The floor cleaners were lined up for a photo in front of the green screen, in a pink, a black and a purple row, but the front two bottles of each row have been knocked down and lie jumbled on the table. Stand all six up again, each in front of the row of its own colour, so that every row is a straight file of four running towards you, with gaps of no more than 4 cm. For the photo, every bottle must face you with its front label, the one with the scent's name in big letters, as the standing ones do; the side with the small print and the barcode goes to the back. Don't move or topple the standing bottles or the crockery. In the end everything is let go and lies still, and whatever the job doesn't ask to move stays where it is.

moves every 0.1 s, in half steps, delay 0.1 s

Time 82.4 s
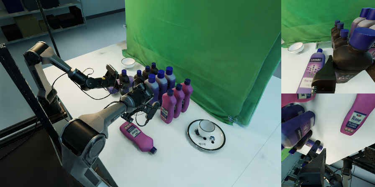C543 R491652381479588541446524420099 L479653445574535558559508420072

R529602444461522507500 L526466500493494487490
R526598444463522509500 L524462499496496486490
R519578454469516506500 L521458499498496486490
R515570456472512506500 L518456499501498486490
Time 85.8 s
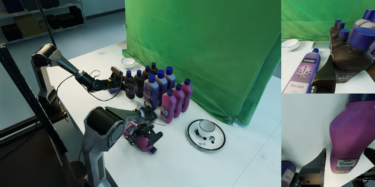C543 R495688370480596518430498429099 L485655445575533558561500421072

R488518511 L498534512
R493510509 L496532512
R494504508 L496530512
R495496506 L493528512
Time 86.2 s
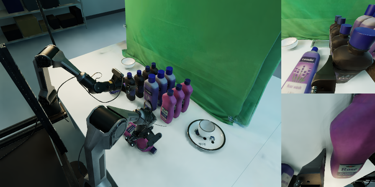C543 R495690370480596518430499429099 L486658445575533557561500421072

R495492506 L493528512
R495492506 L494526508
R495492506 L498524503499496504490
R497492508 L496520505
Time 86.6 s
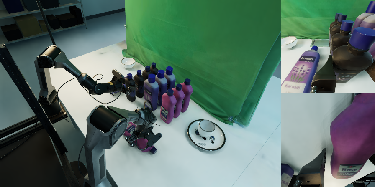C543 R495690371480596518430499429099 L486660445575533557561500421072

R497492508 L495514506
R497492508503500500460 L495512506499496502529
R497492508503500500460 L495512506499496502529
R498492506503500500460 L495514506498496503523
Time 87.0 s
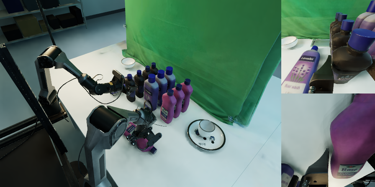C543 R495690371480596518430499429079 L487657446575529559562500422095

R498494506502500501460 L492538501496498512505
R498494506502500501460 L491546498494500513500
R499494504502500501460 L491542498494500511500
R499494504 L492534497495500509500
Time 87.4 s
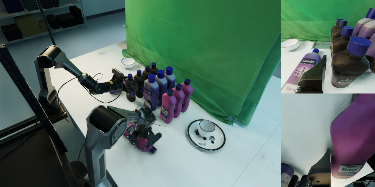C543 R495690371480596518430499429079 L486658446574531560562500422099

R499494504 L494524498497500508500
R499494504 L496514499
R500496503 L497506500
R503496502
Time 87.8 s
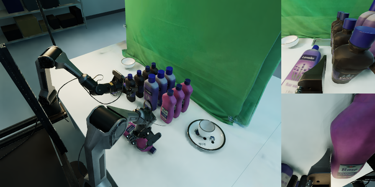C543 R494690371479596518430498429079 L485661446573534559563501422099

R503496502
R503498502
hold
hold
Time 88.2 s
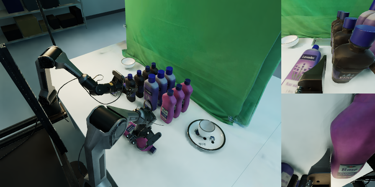C543 R494689371479596518430498429079 L485661446573534559563501422099

hold
R502490501 L498496493
R502480501501500498490 L496494489
R502458501 L485486478
R502442501 L475476470
R504430498505496494490 L460462463
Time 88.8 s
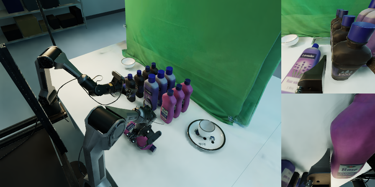C543 R494684372479596519430499429079 L483661443573536558562501421099

R508426496509494489490 L451454461
R514434496517490482490 L442450467501500496500
R519442495521488476490 L438452471500504497500
R525452497526484470490 L435458489495512496500
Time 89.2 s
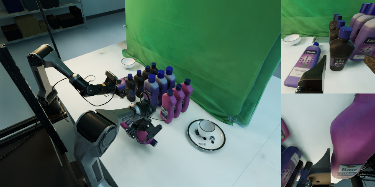C543 R495672372485595527435511425079 L473654436575536556560501420099

R530462498527482466490 L432464502492520497500
R532466502528482461490 L430482511486530499500
R533466506530482460490 L432494515480538502500
R534464509529484457490 L437508511476536511500
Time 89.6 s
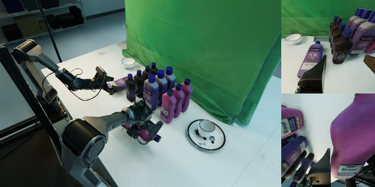C543 R497667372496593537446529421079 L462652439581540544550495413099

R535464510528484456490 L444518506475534518500
R537464511527484453490 L457522509476526527500
R538462513526484452490 L465524515474518533500
R539462516523484449490 L482512513478516528500
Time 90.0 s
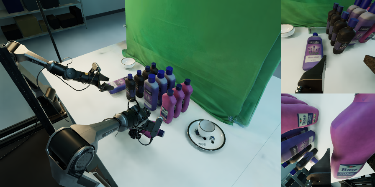C543 R500663372509586549463549421079 L454657442579556525539486409099

R534470515517492462490 L491500518486506524500
R534468515517492460490 L492498529489502530500
R535466517516490457490 L494504546489496540500
R538462520518486448490 L497508559487494546500
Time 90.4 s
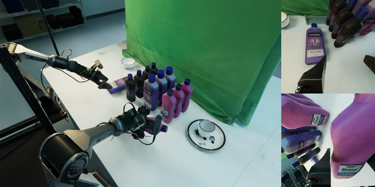C543 R503660374520580556479559422079 L452658446569571517538485409099

R540458524516486444490 L501510562487494546500
R543458524516488441490 L505510565487494546500
R544458525513488442490 L510512567487492546500
R544458525512488440490 L515514571487490546500
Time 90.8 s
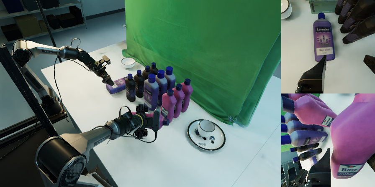C543 R506658377532571563502566425079 L454660456548587511544488411099

R546458526509490438490 L522522571490490545500
R544458528509492438490 L528528571491492547500
R546462529504492437490 L530534562495492542500
R546468529500494436490 L529536554496492540500
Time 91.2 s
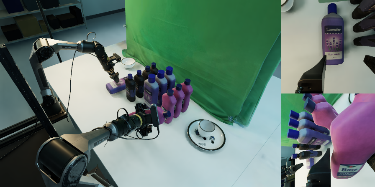C543 R510654380543560568526563427079 L459665467523597507550494413099

R546472529496498438490 L522528540498492529500
R546474526495500439490 L514520527499494520500
R544476525493500438490 L507508513501498511500
R543476524490502438490 L505500507
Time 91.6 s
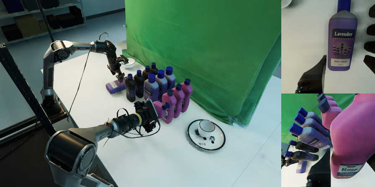C543 R513654385554550567545550426079 L462670473510599506553500415099

R540478524487502439490 L503496502
R538478523486504440490 L503494502
R533474516493504454490 L503494502
R530468516495504455490 L503494502
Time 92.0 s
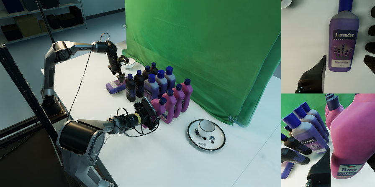C543 R516657389563544564556530423079 L462670473509599506553500415099

R529466518495504458490 L502496501
R528464517497504459490
R525466517497506459490
R523468516495506458490
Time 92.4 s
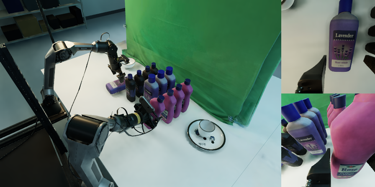C543 R517659391569539561560516422079 L462670473509599507553501415099

R523466513496504463490
R520464511498504468490
R520464511499504469490
R518464509501504470490
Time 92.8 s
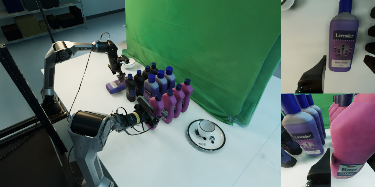C543 R518660392572537559561507421079 L462670473509599507553501415099

R518462507502504471490
R516460505506504477490
R516460505506504479490
R515460504508504481490
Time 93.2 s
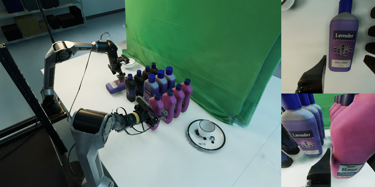C543 R518660393573535558561503421079 L462670473509599507553501415099

R515460504508502481490
R513464503508502483490
R509472502506502487490
R506482502503502492490
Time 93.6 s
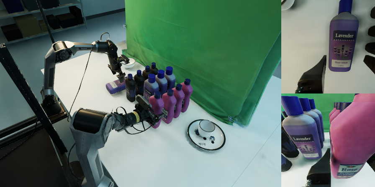C543 R519656393576529558561501420079 L462670473509599507553501415099

R503492500
hold
hold
hold
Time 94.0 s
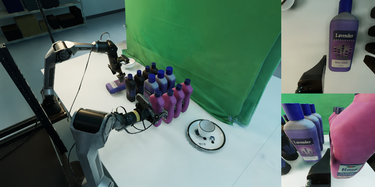C543 R520655393577527558560501420079 L462670473509599507553501415099

R503504500 L501518498498500503500
R506506502 L501536498495500506500
R512514504 L502556497494502511500
R518518507 L502566497493502512500
R516512505 L502546497495502506500
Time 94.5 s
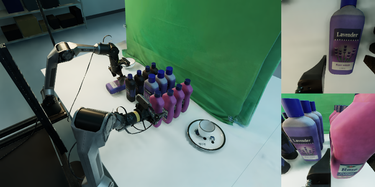C543 R520657394576528558561499421079 L462678472503600503553501415099

R518512504 L504542501496502505500
R518514504 L506540502
R518514504 L506542502499500502500
R514516501 L504538501
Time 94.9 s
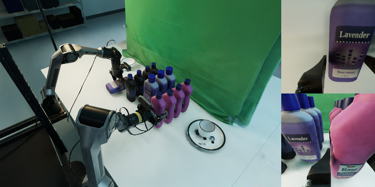C543 R522660395576529558561499421079 L462684472499600502553502415099

R512516502 L502534501499500502500
R510512500 L502528501
R508510499 L502518501
R507510498 L502512501
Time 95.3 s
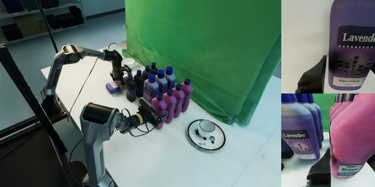C543 R523663396576529559561499421079 L462688472498600501552502415099

R507510498 L502504501
R507510495 L502498501
R501512498
R497514500498502503490
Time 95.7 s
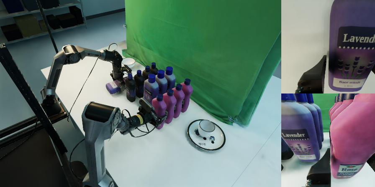C543 R524664396576526559561500421079 L462688472498600501552502415099

R497514500
R500512497
R498512496496500505521 L502500501500500497460
R498514496496500505521 L502500501501500498460
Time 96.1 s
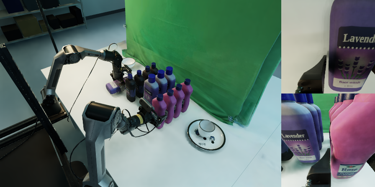C543 R524663397577525559560500420089 L462688472498600501552501415089

R498514496496500505517 L502500501501500498460
R493528492494500508500 L502500501501500498460
R495532491493500509500 L500500503501500498460
R495530491493500509500 L500500503501500498460
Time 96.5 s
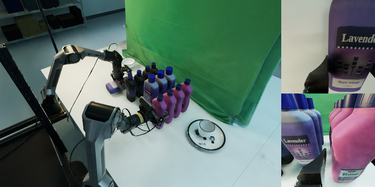C543 R524662397577523559560501420098 L462688472498600501552501415086

R495528491494500508500
R495522493495500506500
R498512496
R500508497
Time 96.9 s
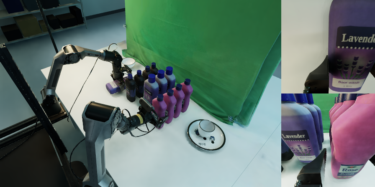C543 R524664396577527559561500421098 L462688472499600501552501415086

R501506498
hold
hold
hold
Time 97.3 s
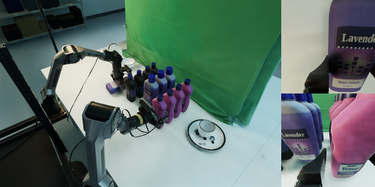C543 R524664396576527558561500420098 L462688472499600501552501415085

R497498498 L502486501
R492494494 L504474501501500496490
R481488485 L504452501502500494490
R471478482 L504432501503500492490
R459464475 L497406498505502484490
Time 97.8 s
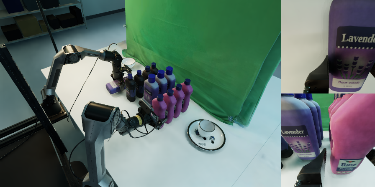C543 R521665394576529558560500420098 L462688472499600501552502415085

R452456467 L492380494508502473490
R447450458 L487368490510504462490
R447448450503502500500 L486368486512502453490
R464456461 L499394492511502457490
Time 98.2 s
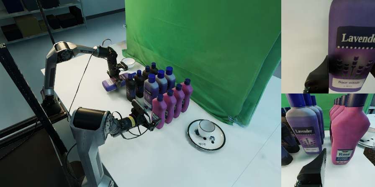C543 R512659388576529558561501421098 L456677469507600502550498414085

R466454463508502503500 L502408491512502456490
R457448464511502509500 L502412488515502453490
R458450466511500512500 L502414488515500453490
R453446478513496513500 L507414491519500451490
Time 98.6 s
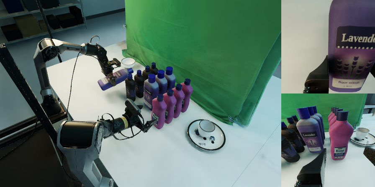C543 R506651382576529559559508420098 L451671465521598505548494413085

R447442489515492517500 L511414493521498448490
R447442496516490515500 L515416497520498449490
R449436513516488512475 L518416499521496451490
R449428526515486510475 L522416502524496450490
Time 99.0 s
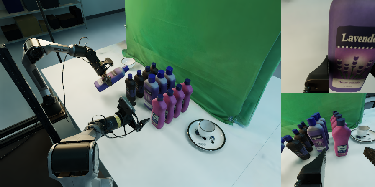C543 R498643381571531564561520423087 L447668461535593509547491412085

R447422535517484508487 L522416505525494449490
R462442526513488506500 L528420510522496456490
R466442529510488503500 L533418511523496455490
R463434537510488500500 L534416512526494454490
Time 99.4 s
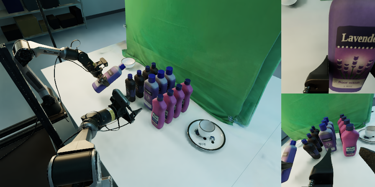C543 R490634386565529570565527429074 L444666458547587516546491412085

R455422544513486500500 L533412511528494448490
R467438532511488499500 L536414513525494456490
R468440534508490496500 L536412516526494454490
R465436538508488493500 L539408516529492451490
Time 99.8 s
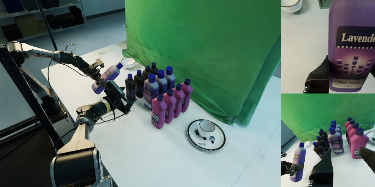C543 R484624392560525576569532435074 L443665456555580522546493412085

R457426548508488493500 L538404517531492448490
R469446536505490494500 L539404521527492453490
R470448538505492491500 L542400521529494451490
R468444544504492488500 L546396519530494450490
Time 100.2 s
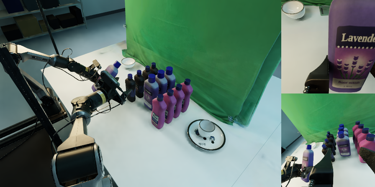C543 R479617397557522579573532439074 L443665455561574528547494412085

R460436553503492487500 L546390516532494444490
R472448539502494488500 L545392518528494448490
R470452540501496486500 L549386516530494450490
R467452548502496484500 L552380515532492446490
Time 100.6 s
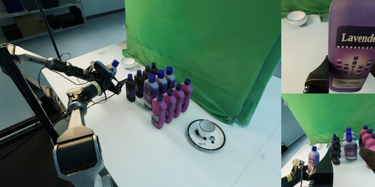C543 R473610405554518582577529443074 L444663453569564532545495411085

R461444559502496481500 L550376517535490443490
R472456542501496486500 L543382526528488448490
R471460543499498482500 L543380524527488450490
R466462552497500478500 L547376515527490447490
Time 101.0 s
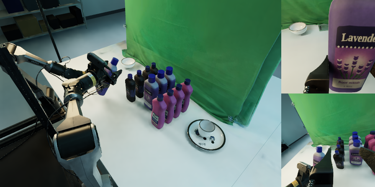C543 R467603415553514583581522445074 L448658452577551538545498411085

R456460565497498475500 L552374508529492444490
R470470545498498480500 L544384515524492450490
R468476546498500480500 L548380507524492447490
R467478551497502478500 L552376498526492444490
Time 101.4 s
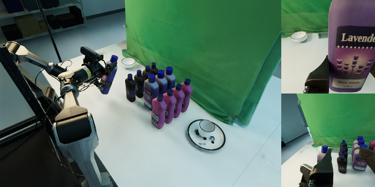C543 R461601423553511584583513445074 L452655450581540542545500411085

R468478546497502478500 L552376495525494446490
R475482534498500480500 L549374496524492445490
R485482522500500484500 L545376495521492448490
R490482515502502488500 L543378494518492448490
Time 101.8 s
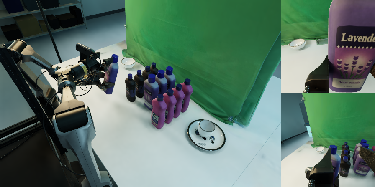C543 R456602430554509583584503445074 L457651446586527543544503410085

R493482512502502491500 L538378497517494450490
R497482508502502491500 L534380499516494451490
R499482502502500494500 L531382499513494454490
R500482500 L530384498513494454490
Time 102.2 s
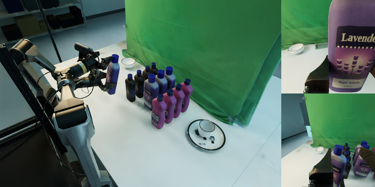C543 R455602431555508583583501445074 L460649444587521544544504410085

R500482500 L530386498512494456490
R500480500 L524388501511494457490
R500484500 L522390502511494457490
R500488500 L522390502511494457490
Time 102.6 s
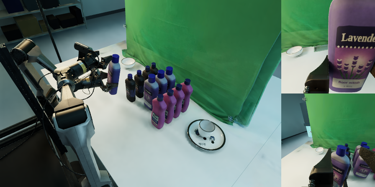C543 R455600432555507583583501445074 L462648442588518544544505410085

R501494498 L520392503511494457490
L518394507510494459490
L515394510507492459490
L514394508506494461490
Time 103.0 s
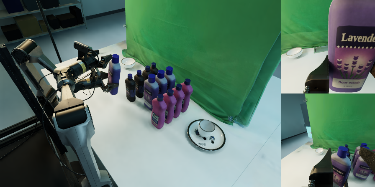C543 R455600432555506583583500445074 L462648442588516544544506410085

L514396508506494461490
L514396508507494462490
L511404509507494465490
L505424507507494472490
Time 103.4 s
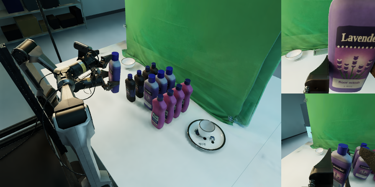C543 R455600432555506583583500445074 L464641442589508545545502411085

L499452507505496481490
L498480503503498492490
hold
L500504500
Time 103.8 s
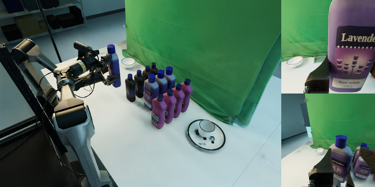C543 R455600432555506583583500445074 L465634443588499547547500412085

L500504500
L500504500
L500504500
L500504500
L501504498
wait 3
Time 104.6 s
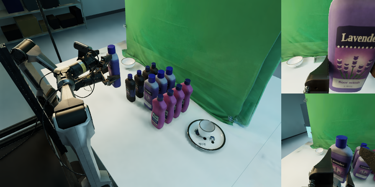C543 R455600432555506583583500445074 L465635442588500547547501412085

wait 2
R507492511
R514486521501498498500
R523482536
R530488549501496498500
R528502558
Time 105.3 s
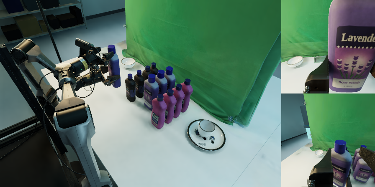C543 R459595434556504583583501444074 L465635442588500547547501412085

R527512560
R520516552
R516516544
R508512529
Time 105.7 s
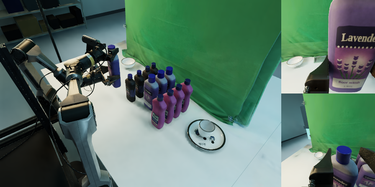C543 R463596441555504583583501445074 L465635442588500547547501412085

R502510520
R496510512
R494510508
R494510508498498503460
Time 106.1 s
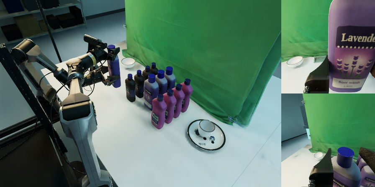C543 R464596442555504583584501445067 L465635442588500547547501412085

R494510508498498503460
R497510508499498502460
R499508507499498502460
R498508509499498502463
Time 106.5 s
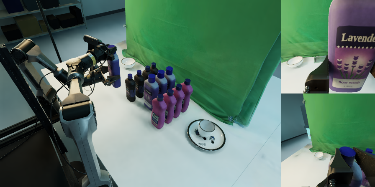C543 R463597443554504584584501446037 L465635442588500547547501412085

R498508506497500500463
R498506506499500502463
R500496503502500501490 L499506502499500502516
R501486498503500500490 L499512502499500504516
